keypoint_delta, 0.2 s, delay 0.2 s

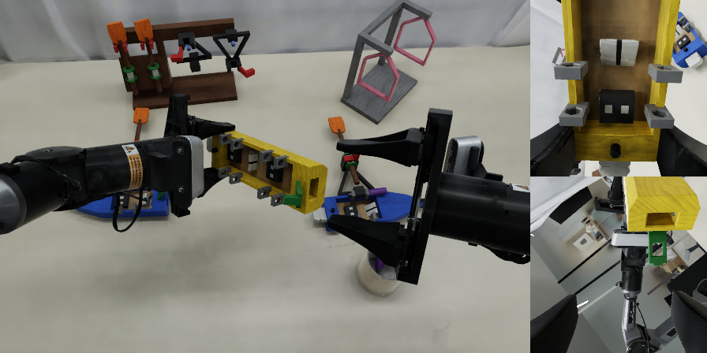R 85 359 208, -92 20 32, -4 79 -61, 74. L -52 505 351, 76 43 48, -5 79 -61, 58. Camera 713, 1 85 52, 100 -2 0

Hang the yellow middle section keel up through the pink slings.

R501493497499491502497500498 L504469511531460479527478461
